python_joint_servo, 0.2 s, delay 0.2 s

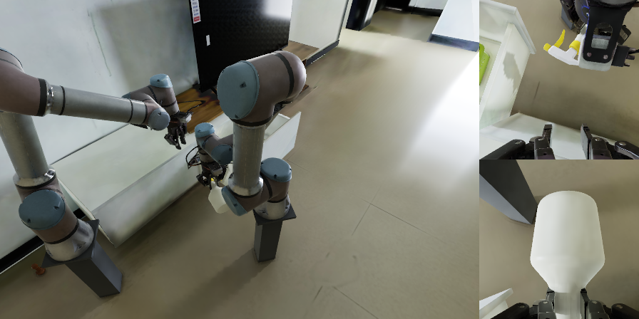R joints 112 -92 154 -146 -90 8, 175 -168 400, -8 -3 -100, -27 96 -1, 29. L joints 26 -78 109 -125 -97 -116, 333 -49 541, -8 -9 -99, -80 60 1, 36. Camera -603 -117 1314, 70 -16 -69, -22 -98 0
right.servo_j([1.961, -1.614, 2.683, -2.540, -1.567, 0.135])
right.gripper.move(0.029)
left.servo_j([0.461, -1.353, 1.909, -2.177, -1.687, -2.023])
left.gripper.move(0.036)

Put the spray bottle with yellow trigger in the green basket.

right.servo_j([1.562, -1.708, 2.464, -2.287, -1.568, 0.325])
right.gripper.move(0.000)
